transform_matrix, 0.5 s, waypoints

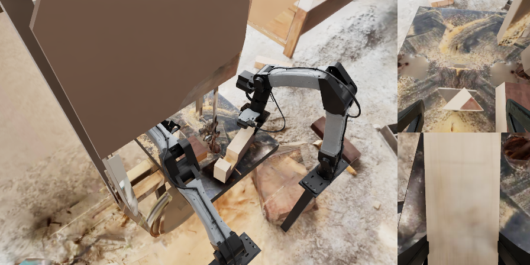R 302 -132 75, -12 35 -93, 96 29 -1, 50. L 505 101 119, 4 -77 -63, -100 -8 4, 83. Camera -105 465 1015, 45 -37 -81, -64 -77 0
right matrix: -0.267 0.956 -0.119 0.302 0.890 0.292 0.350 -0.132 0.370 -0.013 -0.929 0.075; gripper: 0.050
left matrix: 0.084 -0.996 0.036 0.505 -0.628 -0.081 -0.774 0.101 0.774 0.043 -0.632 0.119; gripper: 0.083

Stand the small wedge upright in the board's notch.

right matrix: -0.267 0.956 -0.118 0.302 0.890 0.292 0.350 -0.132 0.370 -0.012 -0.929 0.075; gripper: 0.038
left matrix: 0.026 -1.000 0.018 0.501 -0.645 -0.030 -0.764 0.098 0.764 0.008 -0.645 0.097; gripper: 0.084
